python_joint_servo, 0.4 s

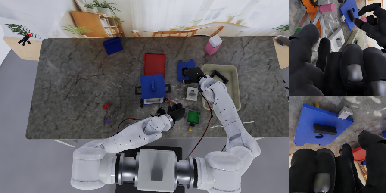R joints -65 -53 54 -73 -48 -17 8, 544 -181 80, -1 58 -81, -100 -6 -3, 22, tips -8 -128 210, -1 -152 198, -25 -123 111, 3 -113 108, 6 -116 93. L joints 77 -75 -26 -101 146 -28 -16, 352 -109 87, 49 19 -85, 33 -94 -3, 12, tips 23 144 192, 30 159 182, -4 137 98, 19 125 96, 23 129 78. Camera -14 32 1277, 34 2 -94, 4 -100 0
right.servo_j([-1.134, -0.920, 0.942, -1.276, -0.834, -0.296, 0.148])
right.gripper.move(0.022)
right.move_thumb(-0.008, -0.128, 0.210)
right.move_index(-0.001, -0.152, 0.198)
right.move_middle(-0.025, -0.123, 0.111)
right.move_ring(0.003, -0.113, 0.108)
right.move_little(0.006, -0.116, 0.093)
left.servo_j([1.349, -1.305, -0.447, -1.771, 2.551, -0.487, -0.281])
left.gripper.move(0.012)
left.move_thumb(0.023, 0.144, 0.192)
left.move_index(0.030, 0.159, 0.182)
left.move_middle(-0.004, 0.137, 0.098)
left.move_ring(0.019, 0.125, 0.096)
left.move_little(0.023, 0.129, 0.078)

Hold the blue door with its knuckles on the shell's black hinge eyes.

right.servo_j([-1.040, -0.964, 0.888, -1.208, -0.944, -0.240, 0.197])
right.gripper.move(0.026)
right.move_index(-0.001, -0.151, 0.198)
left.gripper.move(0.015)
left.move_thumb(0.024, 0.145, 0.192)
left.move_index(0.030, 0.158, 0.181)
